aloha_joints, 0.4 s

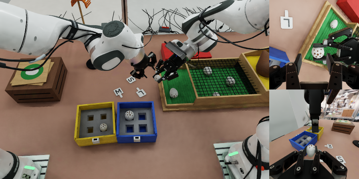R joints 12 19 9 -124 63 107 -139, 382 -147 182, -47 76 -44, 86 50 -4, 37. L joints -29 20 -30 -113 20 158 -104, 374 -100 245, 24 -42 -88, 46 -74 48, 51. Camera -195 7 869, 60 -4 -80, -7 -100 0
[-0.503, 0.345, -0.526, -1.971, 0.351, 2.754, -1.812, 0.58, 0.207, 0.336, 0.149, -2.161, 1.104, 1.860, -2.433, 0.42]

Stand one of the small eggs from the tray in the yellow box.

[-0.522, 0.352, -0.515, -1.963, 0.361, 2.772, -1.794, 0.58, 0.191, 0.336, 0.168, -2.164, 1.156, 1.858, -2.478, 0.41]
